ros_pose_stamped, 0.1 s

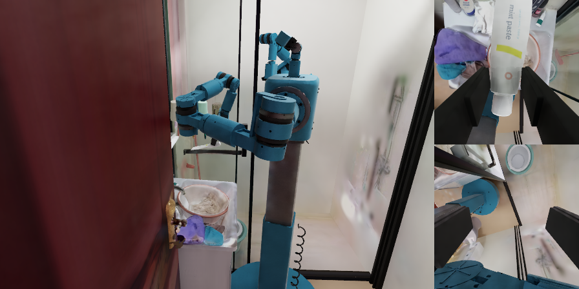R 184 -486 559, 0 5 -100, -3 -100 -5, 72. L 351 6 366, 33 6 -94, 34 -94 6, 31. Camera -120 1132 795, 35 -87 -34, -93 -37 0
right_pose: {position: {x: 0.1835, y: -0.4863, z: 0.5592}, orientation: {x: -1.000, y: 0.015, z: 0.000, w: 0.024}}
right_gripper: {position: 0.0720}
left_pose: {position: {x: 0.3513, y: 0.0061, z: 0.3661}, orientation: {x: 0.970, y: 0.175, z: 0.171, w: 0.001}}
left_gripper: {position: 0.0313}

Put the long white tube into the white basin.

right_pose: {position: {x: 0.1835, y: -0.4863, z: 0.5594}, orientation: {x: -1.000, y: 0.015, z: 0.000, w: 0.024}}
left_pose: {position: {x: 0.3842, y: -0.0149, z: 0.2586}, orientation: {x: 0.965, y: 0.203, z: 0.168, w: 0.009}}
left_gripper: {position: 0.0139}
